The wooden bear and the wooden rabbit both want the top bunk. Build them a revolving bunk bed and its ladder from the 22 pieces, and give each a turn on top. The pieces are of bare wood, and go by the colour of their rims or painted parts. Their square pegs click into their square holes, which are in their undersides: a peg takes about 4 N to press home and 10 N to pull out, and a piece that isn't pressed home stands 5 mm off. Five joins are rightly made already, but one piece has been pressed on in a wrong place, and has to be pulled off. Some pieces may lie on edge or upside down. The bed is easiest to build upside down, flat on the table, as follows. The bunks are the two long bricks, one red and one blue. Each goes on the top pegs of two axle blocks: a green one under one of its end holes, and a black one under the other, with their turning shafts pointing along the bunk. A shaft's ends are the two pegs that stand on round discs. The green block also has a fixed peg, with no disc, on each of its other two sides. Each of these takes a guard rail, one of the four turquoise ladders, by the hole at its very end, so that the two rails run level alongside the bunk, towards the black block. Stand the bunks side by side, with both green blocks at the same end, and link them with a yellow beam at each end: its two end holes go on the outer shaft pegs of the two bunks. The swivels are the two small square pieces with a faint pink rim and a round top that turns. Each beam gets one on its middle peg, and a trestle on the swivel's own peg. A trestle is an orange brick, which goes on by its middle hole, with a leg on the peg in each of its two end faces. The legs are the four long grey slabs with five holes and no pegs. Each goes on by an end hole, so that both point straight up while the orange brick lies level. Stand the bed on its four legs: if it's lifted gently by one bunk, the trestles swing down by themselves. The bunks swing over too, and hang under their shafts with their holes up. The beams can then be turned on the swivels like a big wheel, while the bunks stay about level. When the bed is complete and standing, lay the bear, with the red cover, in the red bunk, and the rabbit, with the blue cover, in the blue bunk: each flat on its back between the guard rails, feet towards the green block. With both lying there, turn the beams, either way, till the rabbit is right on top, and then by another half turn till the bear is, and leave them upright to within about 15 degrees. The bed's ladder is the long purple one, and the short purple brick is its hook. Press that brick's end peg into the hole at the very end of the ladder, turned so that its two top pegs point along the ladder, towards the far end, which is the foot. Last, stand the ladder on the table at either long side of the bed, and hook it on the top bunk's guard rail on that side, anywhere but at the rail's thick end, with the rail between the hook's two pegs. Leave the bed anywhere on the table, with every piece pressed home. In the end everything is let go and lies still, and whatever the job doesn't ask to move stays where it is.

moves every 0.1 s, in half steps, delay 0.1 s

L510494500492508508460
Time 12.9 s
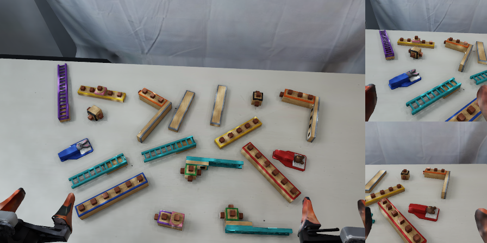C556 R577641295509522597599503490099 L431647302514528595599496487100

L518490499485514517460
L534482500477526527460
L544478502474534533479
L556478505470544537492
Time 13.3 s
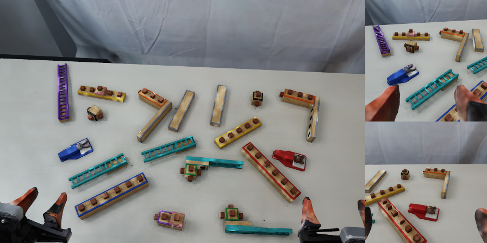C556 R577641295509522597599503490099 L435645302520541589597507475046

L564482507468548538500
L571490511468552540500
L573496511468554540500
L577504512470558537500
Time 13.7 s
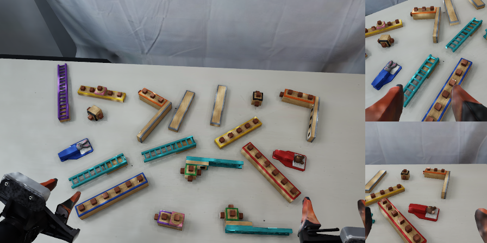C556 R577641295509522597599503490099 L445643303531562572582521447046

L583510510472560535500
L586520508474562533500
L590528506473562531500
L590540502473562529500
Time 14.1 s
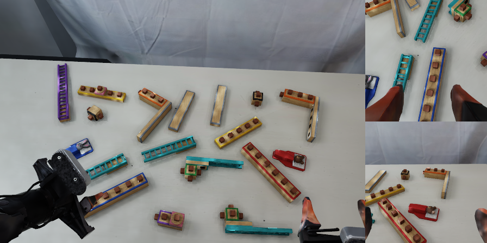C556 R577641295509522597599503490099 L458645305537579549554524420046

L594548498473564529500
L594560490473566527500
L593570484473566525500
L587578476475564521500
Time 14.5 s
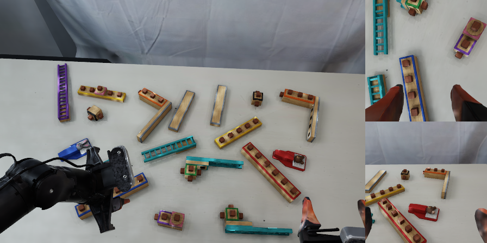C556 R577641295509522597599503490099 L472656305534592521517516403046

L583582470477560519500
L567576469479550515500
L555568469483542513500
L541552474486530509500
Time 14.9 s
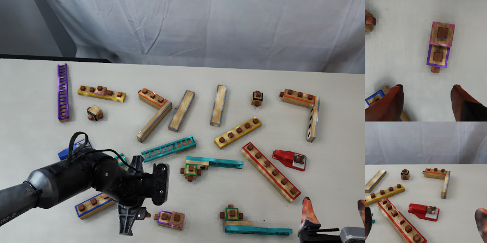C556 R577641295509522597599503490099 L483669301528596500486505401046

L531542479488524505500
L523532485492514502500
L520526491496508500500
L516516495
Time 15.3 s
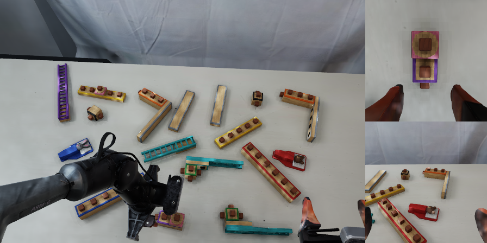C556 R577641295509522597599503490099 L486675299524597493476499403046

L512506499
L510502498
L508502498
L508502498
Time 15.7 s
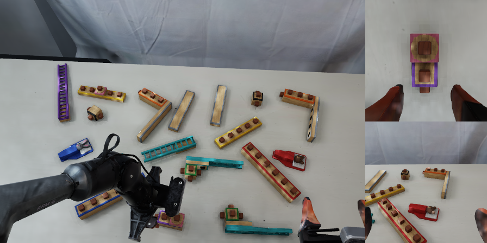C556 R577641295509522597599503490099 L486676299524597493475499403046

L508502498
L506502498
L504500500
hold
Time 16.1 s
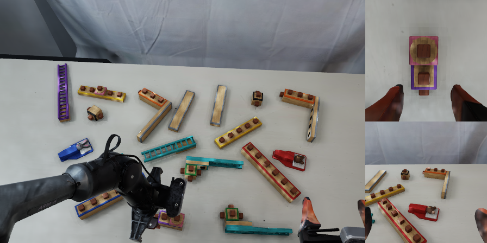C556 R577641295509522597599503490099 L487676298525597493475499403046

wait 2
L506518500
L510532502500498500500
L512538501
L508532500
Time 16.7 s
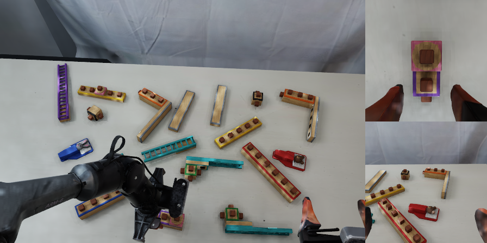C556 R577641295509522597599503490099 L489680299525596493476500403046

L502528496
L500526494
L498524492
L498524492
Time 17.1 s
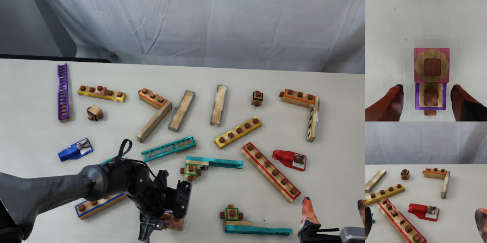C556 R577641295509522597599503490099 L491683300526596494476500403046

L496522492
L496520492
L496518492
L494512494
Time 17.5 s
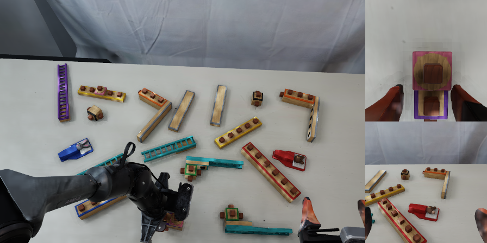C556 R577641295509522597599503490099 L491686299526596494476500403046

L492508494
L492506492
L492504492
L492504492498498502460
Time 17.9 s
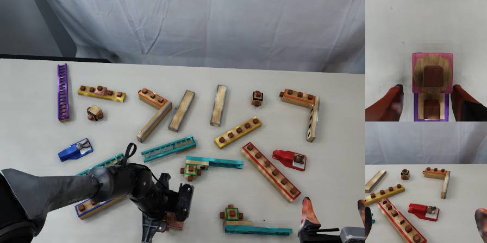C556 R577641295509522597599503490099 L491686299526596494476500403046

L494502494498498500460
L496500498498498500470
L496500498498500500470
L496500498500500500470
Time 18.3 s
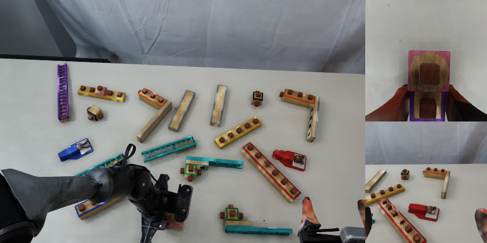C556 R577641295509522597599503490099 L491687299526596493477499403031

hold
hold
hold
hold
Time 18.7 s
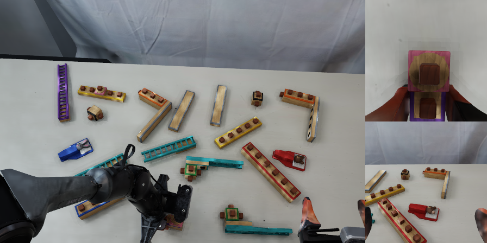C556 R577641295509522597599503490099 L491687299526596493477499403031

R498504500494502508460 L500482500
R498506498491504518460 L500464500
R494510498485506529472 L514450503494484496490
R492508498482508535491 L528446509488468493490
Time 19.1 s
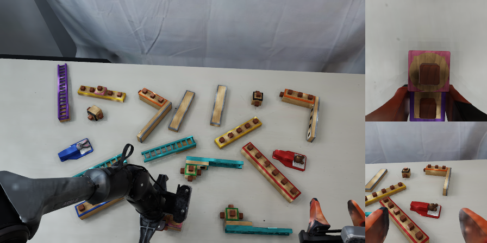C556 R576642295508525596599508489063 L490685298526596493477499403031

R488508499478508541500 L547446514479450487490
R484508499476510545500 L555446515475438483490
R478506501474510553500 L563446515469432479490
R472504501475512557500 L565446515467432480490
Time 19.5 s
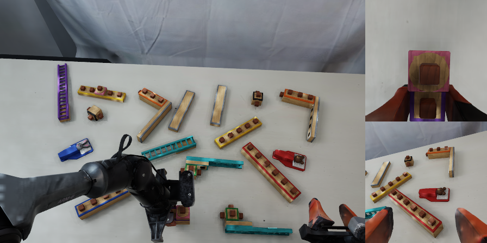C556 R574644294506540592593530481058 L497677299534594489507486401031

R468500503473512561500 L565444517465432480490
R464498506473512561500 L565444517463432480490
R460492508475512563500 L565446519459434480490
R459488512475514563500 L565446519457436480490
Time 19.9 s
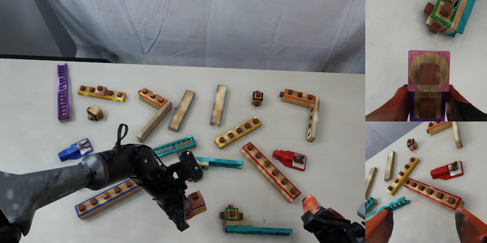C556 R570645295495553584577556469058 L506670301547587488540466415031

R457482514475514563500 L565444521455438480490
R457478518475514563500 L563440521453438478490
R457474522475514563500 L563438523451440478490
R457470524477512563500 L561434525451442478490
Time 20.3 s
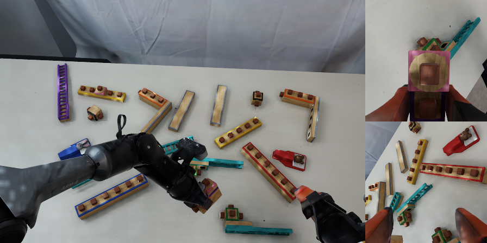C556 R563642297482560577550574454058 L516662304560578486561443444031

R457464530479510565500 L561432525449444476490
R458458534479510565500 L559428527447446476490
R460452538481508565500 L557426527445448475490
R464448542481510567500 L557422529445450475490
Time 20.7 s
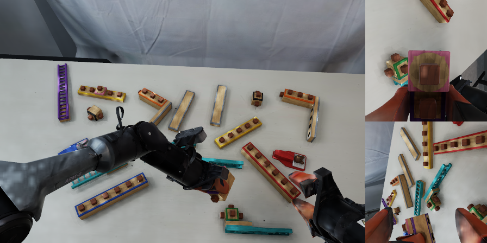C556 R558637302467560573523580444058 L523654307571569486566428479031

R468448546483508563500 L554420532443454475490
R472448545485506561500 L552418532441456473490
R478454543486506553500 L548416532439458473490
R482458541490504547500 L546414532439462473490
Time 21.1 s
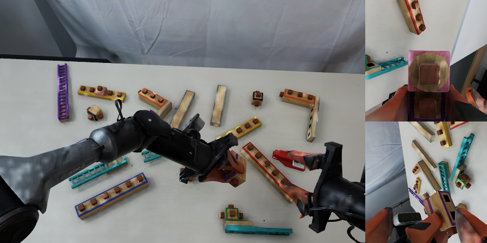C556 R553629310451552570489576436058 L532642313584553489554420525031

R482468537490502539500 L541418530445468475490
R484474535491502532500 L535422528451472474490
R481486531493500524500 L527432525457478478490
R477496527493496518500 L523438521463484480490
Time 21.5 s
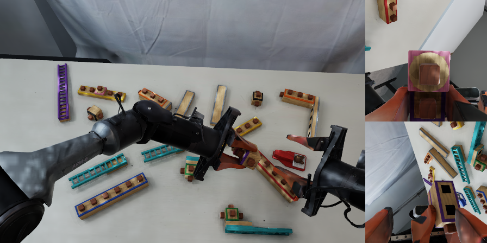C556 R551626315444546568475569432058 L537632318591540492538426556031

R479502525497496512500 L519446517469488483490
R483502523498498506500 L517450515475490483490
R491500518 L512462509483494489490
R497498512 L510472506492498490490
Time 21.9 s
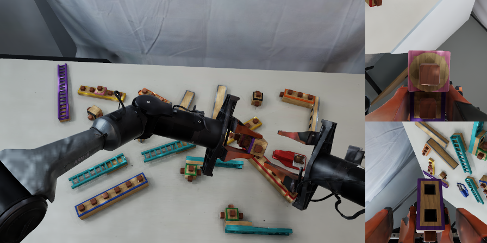C556 R548627317440545565473566430058 L539628320594534493529433568031

R500496510 L508478502498500494490
R500496508 L506480502500502494490
R500496508 L506480502
R500494508 L506480502
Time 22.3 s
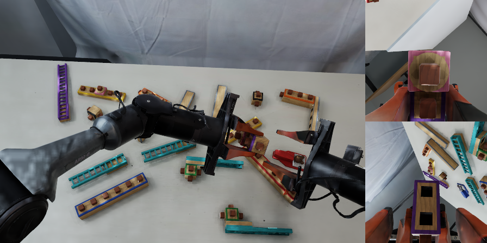C556 R548627317440545566473566430058 L539627320594533493528434570031

R500496506 L504484500
R500496504 L502490500
L500496500
hold
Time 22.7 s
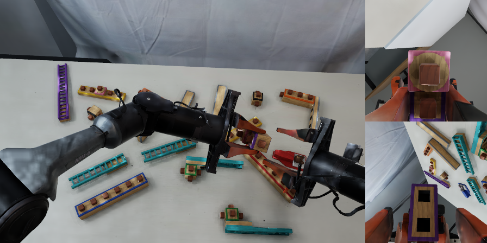C556 R548627318440545566473566430058 L540625320595531493527434570031

hold
hold
R491508512
R483514523498500502500
R481516527
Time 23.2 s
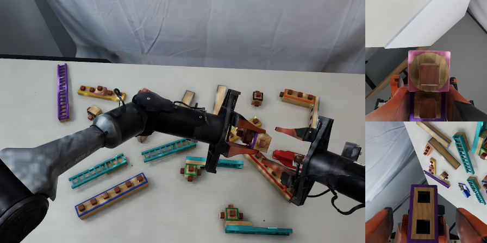C556 R547627319439545565473566430058 L540625320595531492527434570031

R489510519
R491508516
R491506514
R489508513
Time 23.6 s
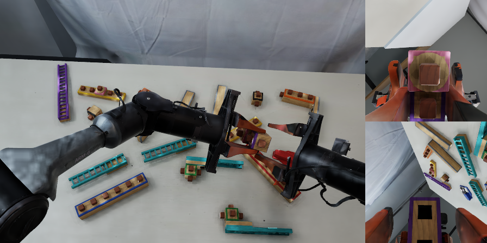C556 R545630323440546565472565429058 L540625320595531492527434570031

R491508512
R492506510
R494506510
R494504510
